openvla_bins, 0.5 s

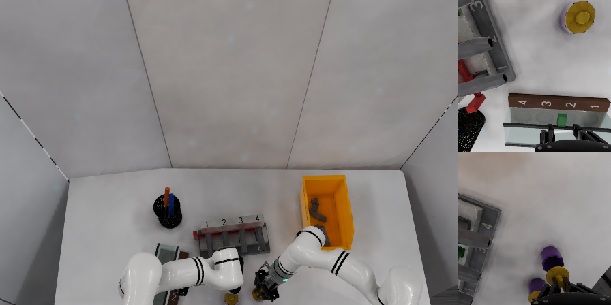R 88 405 1239, -30 60 74, 50 76 -41, 13. L -150 372 1236, -45 36 82, -13 88 -46, 31. Camera 1359, 0 -48 -88

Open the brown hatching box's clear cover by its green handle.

129 127 131 128 128 129 0 126 132 133 125 127 135 132
